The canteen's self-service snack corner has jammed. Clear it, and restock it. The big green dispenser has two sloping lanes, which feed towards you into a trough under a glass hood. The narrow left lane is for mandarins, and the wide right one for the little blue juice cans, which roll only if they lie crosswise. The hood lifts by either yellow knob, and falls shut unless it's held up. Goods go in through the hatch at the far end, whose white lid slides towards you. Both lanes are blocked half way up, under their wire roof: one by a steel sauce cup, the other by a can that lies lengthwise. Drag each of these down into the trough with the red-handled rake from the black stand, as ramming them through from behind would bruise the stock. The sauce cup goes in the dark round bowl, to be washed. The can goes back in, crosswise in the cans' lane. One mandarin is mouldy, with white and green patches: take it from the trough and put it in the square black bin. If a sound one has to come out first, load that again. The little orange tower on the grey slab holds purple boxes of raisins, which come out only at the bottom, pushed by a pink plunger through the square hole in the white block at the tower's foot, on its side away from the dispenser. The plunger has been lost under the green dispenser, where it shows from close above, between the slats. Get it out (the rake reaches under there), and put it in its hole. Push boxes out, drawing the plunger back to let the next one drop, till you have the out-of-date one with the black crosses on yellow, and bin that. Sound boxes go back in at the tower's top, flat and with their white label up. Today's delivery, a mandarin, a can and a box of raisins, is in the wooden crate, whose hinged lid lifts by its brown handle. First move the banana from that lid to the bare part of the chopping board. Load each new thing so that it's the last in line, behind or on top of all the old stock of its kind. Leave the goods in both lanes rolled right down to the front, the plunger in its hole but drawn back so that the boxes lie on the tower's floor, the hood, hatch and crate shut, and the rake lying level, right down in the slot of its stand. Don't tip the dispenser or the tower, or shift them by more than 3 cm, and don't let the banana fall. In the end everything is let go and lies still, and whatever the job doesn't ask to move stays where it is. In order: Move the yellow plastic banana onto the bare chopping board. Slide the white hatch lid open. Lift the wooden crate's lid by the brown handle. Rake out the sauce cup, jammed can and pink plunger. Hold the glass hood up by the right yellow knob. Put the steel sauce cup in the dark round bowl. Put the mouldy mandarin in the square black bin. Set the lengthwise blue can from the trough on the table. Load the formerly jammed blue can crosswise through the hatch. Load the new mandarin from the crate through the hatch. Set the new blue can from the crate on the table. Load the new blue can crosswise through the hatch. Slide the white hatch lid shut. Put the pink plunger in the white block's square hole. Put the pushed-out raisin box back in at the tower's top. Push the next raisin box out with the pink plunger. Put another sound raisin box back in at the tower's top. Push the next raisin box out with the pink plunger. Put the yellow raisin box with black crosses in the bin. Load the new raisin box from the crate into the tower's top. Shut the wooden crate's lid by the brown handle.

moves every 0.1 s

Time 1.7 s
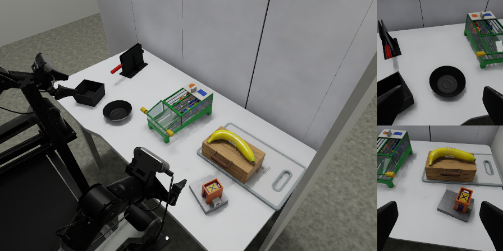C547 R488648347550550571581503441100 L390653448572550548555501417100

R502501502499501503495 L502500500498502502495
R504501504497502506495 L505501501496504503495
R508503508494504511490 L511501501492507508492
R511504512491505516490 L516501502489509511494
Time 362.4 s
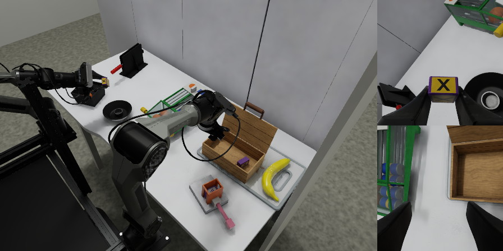C547 R516666406501586552572535440066 L416665468575547547510562422030

R543521488489512492500 L484503520494487504500
R544521487489512492500 L485503519493487504500
R545521487490512492500 L485504519493488505500
R545521487490512492500 L485505519493489505500
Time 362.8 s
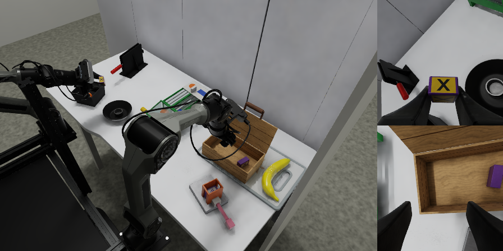C547 R530674402515591538565520427066 L409668474563556554520555419030

R533515491493508493500 L490502514495492504500
R533514491493508493500 L491501513495493503500
R537516490493508492500 L490501514493491503500
R543519488492509491500 L488502517492489504500
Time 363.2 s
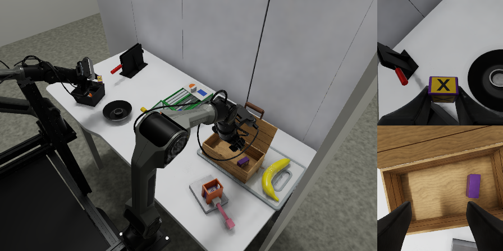C547 R540680400523593529559510420066 L405670477554564554526549417030

R532513490494507493500 L492500513495492502500
R527510491495506494500 L489503515493491503500
R526509492496505494500 L485505519490488504500
R521507494497504495500 L482508522486485505500
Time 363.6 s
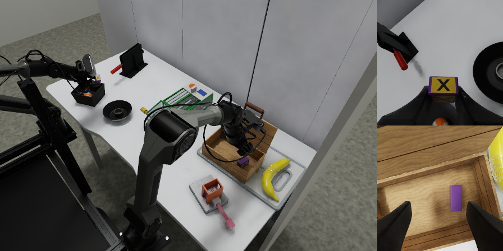C547 R548685398530593521554502416066 L401673481545572553534541415030

R513503496499502497500 L481508523485484504500
R508500496 L480509522484484503500
R506498497 L480509522483485502500
R505499498 L481509521483485500500
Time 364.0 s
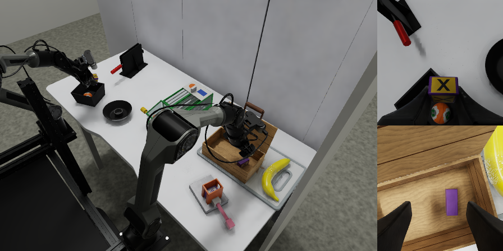C547 R550685397531593520552501415066 L394677487533584544548525416030

R505499498 L483508520485487499500
R504499498 L487506516489490499500
R504499498 L489504514491492498500
R504499498 L490503513492493498500
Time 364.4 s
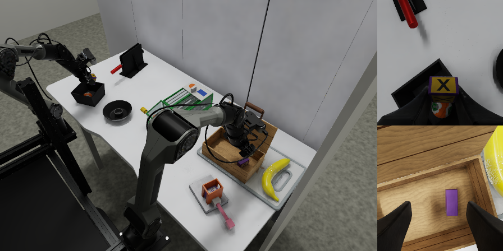C547 R550685397531593520552501415066 L390681492530589534559511420030

R504499498 L490503512493494498500
R504499498 L492502510495495498500
R504499498 L492502509495495498500
R503499498 L493501509496496498500
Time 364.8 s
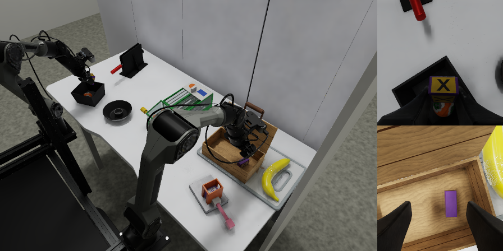C547 R550685397532593521552501415066 L388682494530591530564504423030

R502499499 L493501510496496498500
L493501509496496499500
L495500507498498499500
L496499505
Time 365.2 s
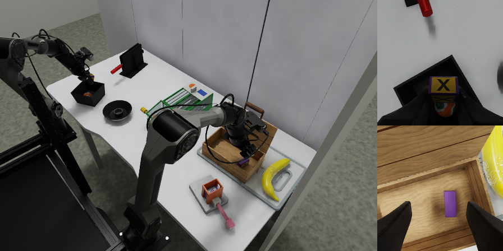C547 R551685397532593521552501415066 L387683495531591527567499425030

L497498505
L498498504
L498498504
L498498504
L498498504
L498498504
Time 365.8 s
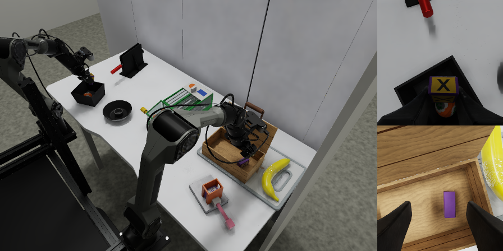C547 R551685397532592521553501415066 L386683495532591527567499425030

L498499503
L498499502
hold
hold
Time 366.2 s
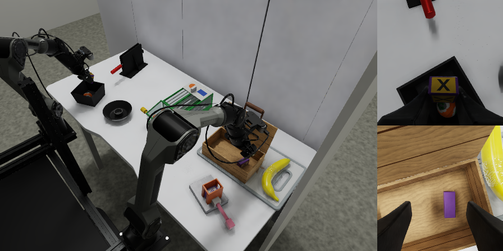C547 R551685397532592521553501415066 L386682496531591527567499425030

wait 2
L499506500498500503500
L499512500496500505500
L498522500493499507500
L498529500493500509500
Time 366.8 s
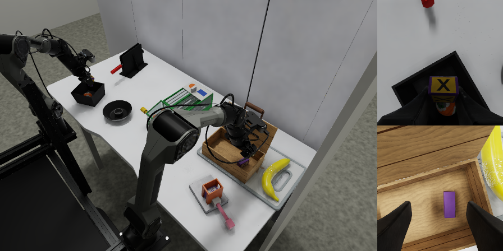C547 R551685397532592521553501415066 L385687495527594520567497426030

L499530502496500507500
L499529503499500505500
L500528503
L500528500
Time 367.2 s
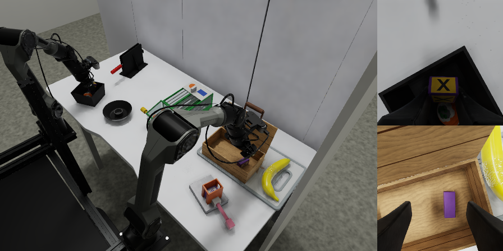C547 R551685397532592521553501415066 L385695496522596517567498426030

L500522500
L501516500
L501509500
L501505499
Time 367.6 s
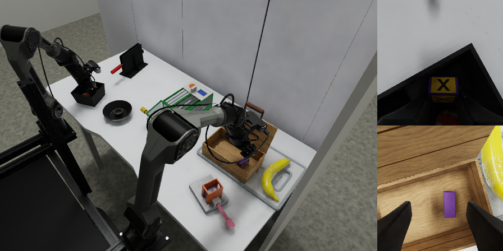C547 R551685397532592521553501415066 L385701496522596517567498426030

L501503498
L501503498
L501502498501500501514
L501502498501500501514
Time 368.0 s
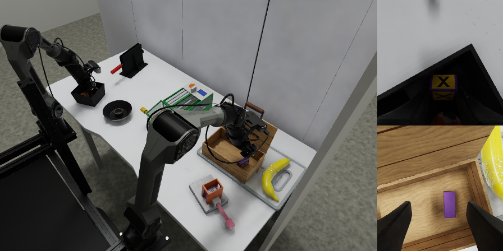C547 R551685397532592521553501415066 L385701497522596518567498426038

L501502498501500501509
L500502498
L499502498
L499502498
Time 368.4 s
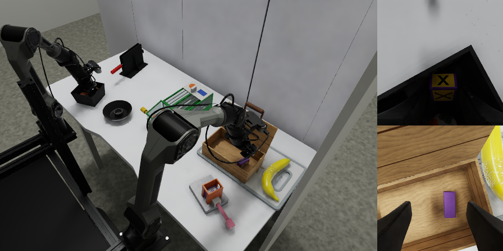C547 R551685397532592521553501415066 L385701497522596518568498427043

L500494498
L500486498501501500500
L500467498
L501452498
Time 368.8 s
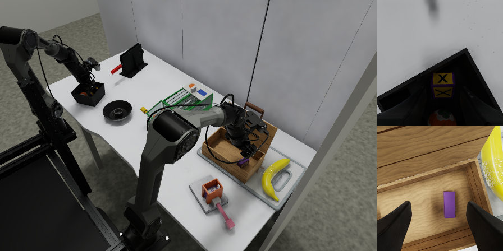C547 R551685397532592521553501415066 L386695497522596519567499426043

L500441498
L498439496
L498450495
L498462495
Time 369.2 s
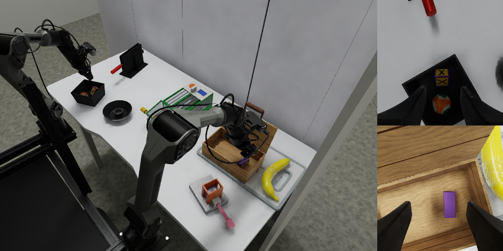C547 R551685397532592521553501415066 L386678497523596518567499425043

L498479496
L498490497
L498496498
L498498499
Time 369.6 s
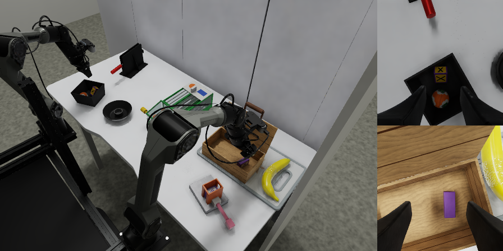C547 R551685397532592521553501415066 L386674496522596517567498425043

L498497499
L499498500
hold
hold
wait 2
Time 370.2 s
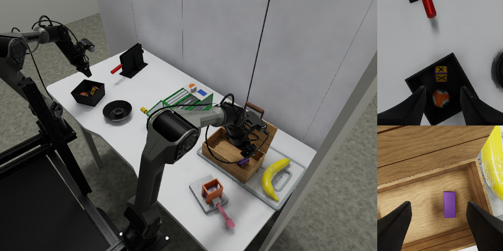C547 R551685397532592521553501415066 L386673496522596518567499426043

R500510500
R501520499500498500500
R501530499
R499536498499497500500
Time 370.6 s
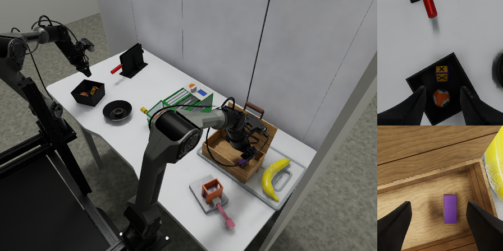C547 R552690397533592522554501416066 L385673496522596518567499426043

R498531499
R498525500
R498515500
R498509499
